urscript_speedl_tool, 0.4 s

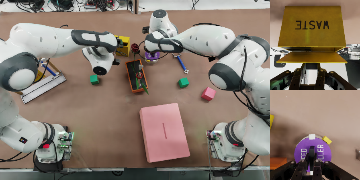R 120 971 628, -1 100 0, 97 1 25, 12. L -133 867 676, 14 42 90, -99 0 15, 30. Camera 1045, 0 94 34, 100 0 0

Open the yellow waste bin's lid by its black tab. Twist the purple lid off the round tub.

speedl(in_tool([0.004, -0.002, -0.002, 0.01, 0.01, -0.01]), a=5) # right
rq_move(255) # right
speedl(in_tool([-0.028, -0.001, 0.013, -0.01, 0.39, -0.01]), a=5) # left
rq_move(254) # left
